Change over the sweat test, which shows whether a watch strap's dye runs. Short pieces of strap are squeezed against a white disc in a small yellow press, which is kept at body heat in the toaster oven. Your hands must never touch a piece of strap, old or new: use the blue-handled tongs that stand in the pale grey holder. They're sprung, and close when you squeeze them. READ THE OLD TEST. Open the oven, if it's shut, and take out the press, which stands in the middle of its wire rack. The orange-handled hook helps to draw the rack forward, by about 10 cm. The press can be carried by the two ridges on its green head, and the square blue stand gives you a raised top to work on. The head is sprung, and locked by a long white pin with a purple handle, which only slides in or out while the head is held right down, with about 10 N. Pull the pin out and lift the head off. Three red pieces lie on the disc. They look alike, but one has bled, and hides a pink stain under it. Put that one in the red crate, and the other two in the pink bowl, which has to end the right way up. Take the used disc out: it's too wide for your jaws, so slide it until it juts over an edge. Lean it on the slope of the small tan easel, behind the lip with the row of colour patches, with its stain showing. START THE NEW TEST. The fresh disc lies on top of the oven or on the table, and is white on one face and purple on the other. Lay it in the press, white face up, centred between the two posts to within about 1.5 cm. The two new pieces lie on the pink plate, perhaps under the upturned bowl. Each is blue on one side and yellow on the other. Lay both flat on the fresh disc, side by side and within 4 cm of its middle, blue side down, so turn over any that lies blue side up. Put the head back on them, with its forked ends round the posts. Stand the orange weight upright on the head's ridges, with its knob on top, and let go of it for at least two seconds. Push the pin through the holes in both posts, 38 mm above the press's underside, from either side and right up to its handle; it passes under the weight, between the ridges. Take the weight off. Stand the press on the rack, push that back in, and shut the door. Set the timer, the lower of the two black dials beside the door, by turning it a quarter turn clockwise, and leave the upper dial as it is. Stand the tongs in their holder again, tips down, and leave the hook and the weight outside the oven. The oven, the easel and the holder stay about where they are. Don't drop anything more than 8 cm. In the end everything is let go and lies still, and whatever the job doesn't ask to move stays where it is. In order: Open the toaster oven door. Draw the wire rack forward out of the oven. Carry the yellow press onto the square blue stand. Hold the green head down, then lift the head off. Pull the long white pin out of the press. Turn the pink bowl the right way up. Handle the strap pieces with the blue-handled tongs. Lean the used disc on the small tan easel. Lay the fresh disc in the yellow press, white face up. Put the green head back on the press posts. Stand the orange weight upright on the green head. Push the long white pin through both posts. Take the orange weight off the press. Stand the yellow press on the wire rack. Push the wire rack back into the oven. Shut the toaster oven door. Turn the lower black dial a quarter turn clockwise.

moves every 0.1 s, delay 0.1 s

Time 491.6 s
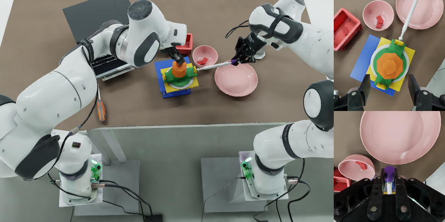C565 R573763433457589489524500403020e612654332 L510730416530593522559500419058e415658309

R490499498
R490499498
R490499498
R490500498
R492500499
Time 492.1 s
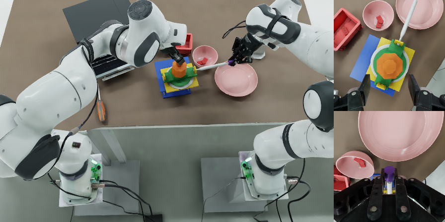C565 R569763432457589488525499403020e612654332 L510730416530593522559500419058e415658309

R495500499
R498500499
hold
hold
hold
hold
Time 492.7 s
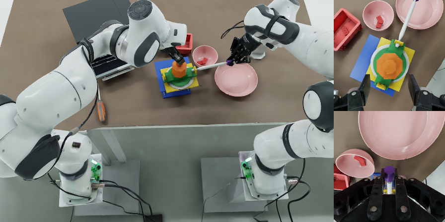C565 R568762432456589488525499403020e612654332 L510730416531593522559500419058e415658309

R500501498
R501501497
R501501497
R501500497
R501499498
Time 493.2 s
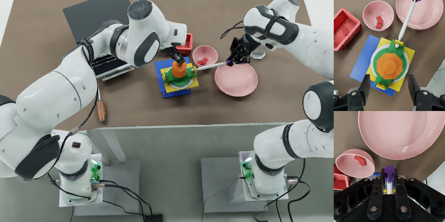C565 R568763432456589489524500403020e612654331 L510729416531593522559500419058e415658309

R501499499
R501498499
R497499498
R493499497
R489499496
R487499496
R485499495
R483500495
